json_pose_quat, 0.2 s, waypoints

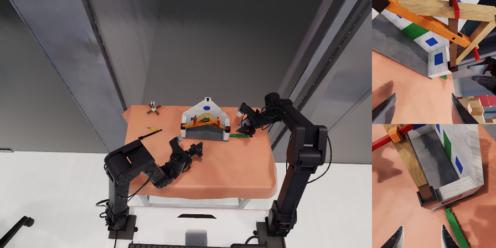R 403 -198 128, 12 64 -76, 90 -39 -19, 37. L 312 0 101, 80 -52 -30, -5 -56 83, 59. Camera -172 36 991, 57 2 -82, 3 -100 0
{"right": {"position": [0.403, -0.198, 0.128], "rotation": [0.258, -0.799, -0.490, -0.232], "gripper": 0.037}, "left": {"position": [0.312, 0.000, 0.101], "rotation": [0.432, 0.784, 0.189, 0.404], "gripper": 0.059}}

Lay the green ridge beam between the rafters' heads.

{"right": {"position": [0.411, -0.201, 0.113], "rotation": [0.268, -0.761, -0.537, -0.247]}, "left": {"position": [0.312, 0.000, 0.102], "rotation": [0.433, 0.787, 0.185, 0.400], "gripper": 0.060}}
